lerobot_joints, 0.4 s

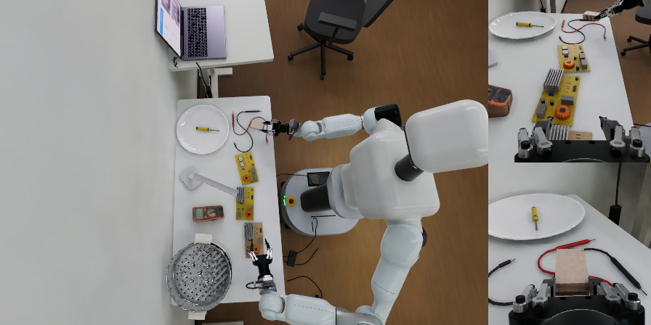R joints -93 70 34 111 32 -15 25, 410 -402 74, 80 -32 -51, -37 -93 0, 43. L joints 19 -30 29 -72 -38 -8 69, 477 228 161, 6 -81 -58, -100 -8 0, 61. Camera 544 132 1452, -1 -23 -97, -100 6 0
{"right_j1.pos": -92.7, "right_j2.pos": 70.3, "right_j3.pos": 34.3, "right_j4.pos": 110.9, "right_j5.pos": 31.6, "right_j6.pos": -15.2, "right_j7.pos": 25.2, "right_grip.pos": 51, "left_j1.pos": 18.8, "left_j2.pos": -30.5, "left_j3.pos": 28.5, "left_j4.pos": -72.0, "left_j5.pos": -38.2, "left_j6.pos": -7.8, "left_j7.pos": 68.7, "left_grip.pos": 73}

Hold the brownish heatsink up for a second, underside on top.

{"right_j1.pos": -100.0, "right_j2.pos": 60.1, "right_j3.pos": 39.3, "right_j4.pos": 118.4, "right_j5.pos": 35.0, "right_j6.pos": -16.2, "right_j7.pos": 11.6, "right_grip.pos": 38, "left_j1.pos": 18.8, "left_j2.pos": -30.5, "left_j3.pos": 28.5, "left_j4.pos": -72.0, "left_j5.pos": -38.2, "left_j6.pos": -7.8, "left_j7.pos": 68.7, "left_grip.pos": 75}
